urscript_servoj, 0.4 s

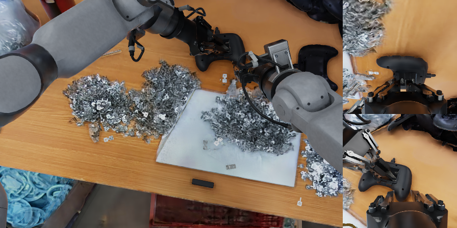R joints 37 47 -94 89 105 -20 10, 647 -124 14, 54 34 -77, 53 -85 -1, 35. L joints 150 80 -80 -44 89 -5 -48, 665 -85 17, 11 -71 -69, 98 21 -7, 10. Camera 164 -43 1038, 30 5 -95, 18 -98 0
servoj([0.6403, 0.8244, -1.6460, 1.5474, 1.8383, -0.3531, 0.1706]) # right
rq_move(152) # right
servoj([2.6122, 1.4032, -1.3881, -0.7708, 1.5458, -0.0913, -0.8292]) # left
rq_move(227) # left

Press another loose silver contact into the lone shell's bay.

servoj([0.6395, 0.8228, -1.6456, 1.5490, 1.8381, -0.3518, 0.1788]) # right
rq_move(170) # right
servoj([2.6121, 1.4009, -1.3849, -0.7710, 1.5491, -0.0960, -0.8285]) # left
rq_move(222) # left
